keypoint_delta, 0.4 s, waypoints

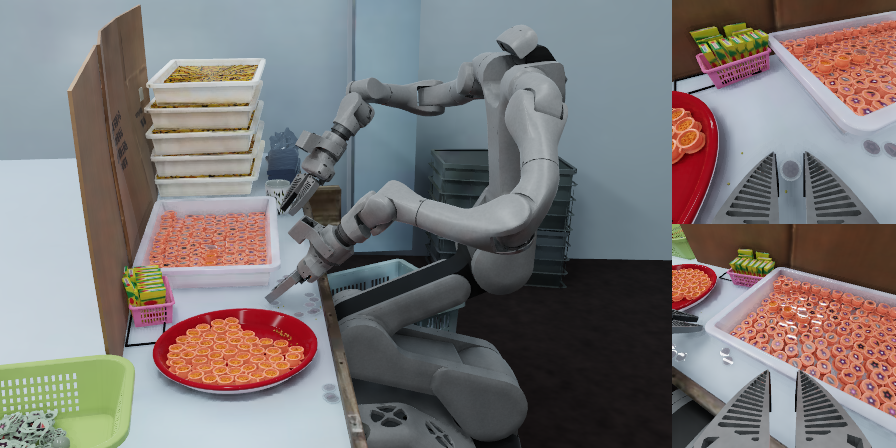R -129 697 2039, -55 74 -38, -56 0 83, 33. L -147 803 1715, -68 70 22, 31 0 95, 34. Camera 833, 0 34 94, 100 0 0

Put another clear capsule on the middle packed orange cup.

R500500500498500504503500496 L500511501499501497502501505
